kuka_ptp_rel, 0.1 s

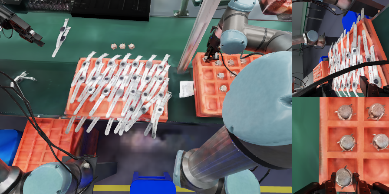R joints 75 -76 107 -124 -89 -103, 567 -317 116, 5 -1 -100, -100 3 -5, 35. L joints 109 -52 57 -45 -128 63, 535 456 258, -37 -78 -50, 22 45 -87, 53. Camera 72 -6 755, 39 1 -92, 2 -100 0

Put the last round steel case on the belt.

R: PTP_REL {A1 -0.13, A2 -0.87, A3 0.57, A4 0.30, A5 0.01, A6 -0.13}
R: GRIP(0.0)
L: GRIP(52.3)
